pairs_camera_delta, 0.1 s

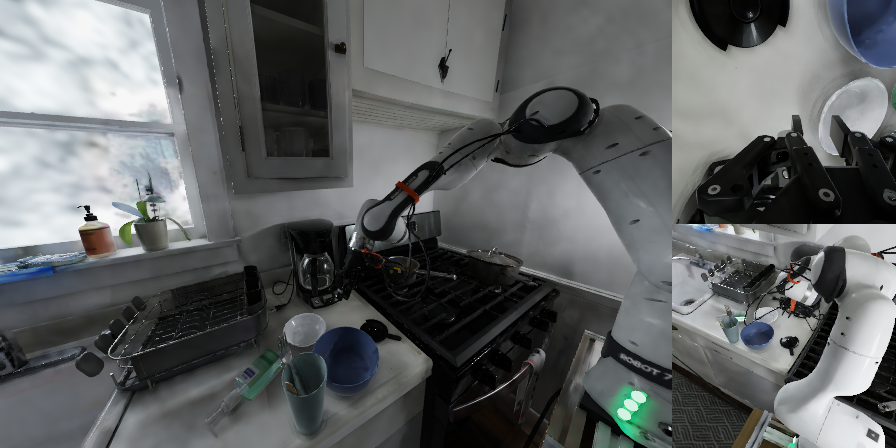R 25 249 649, -32 95 0, -64 -22 -74, 33. Camera 495, -3 -97 -22

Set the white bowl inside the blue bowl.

position x=-31 y=+12 z=+2 rotation rx=-6.4 ry=+2.8 rz=+2.2 grip=-1
